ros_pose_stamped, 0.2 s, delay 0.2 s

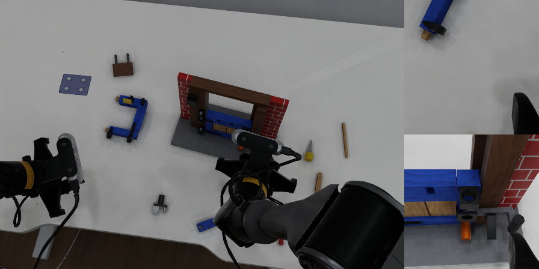R 313 -91 91, 74 -17 -65, -19 -98 3, 19. L 234 263 65, 35 -35 -87, -89 -40 -21, 19. Camera 5 -17 886, 39 5 -92, 13 -99 0
right_pose: {position: {x: 0.3127, y: -0.0915, z: 0.0906}, orientation: {x: 0.905, y: -0.080, z: 0.415, w: 0.055}}
right_gripper: {position: 0.0188}
left_pose: {position: {x: 0.2337, y: 0.2634, z: 0.0647}, orientation: {x: 0.797, y: -0.547, z: 0.254, w: 0.046}}
left_gripper: {position: 0.0190}

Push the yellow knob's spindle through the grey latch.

right_pose: {position: {x: 0.3078, y: -0.1838, z: 0.0673}, orientation: {x: 0.955, y: -0.063, z: 0.288, w: 0.025}}
right_gripper: {position: 0.0378}
left_pose: {position: {x: 0.2336, y: 0.2632, z: 0.0646}, orientation: {x: 0.796, y: -0.547, z: 0.254, w: 0.046}}
left_gripper: {position: 0.0191}
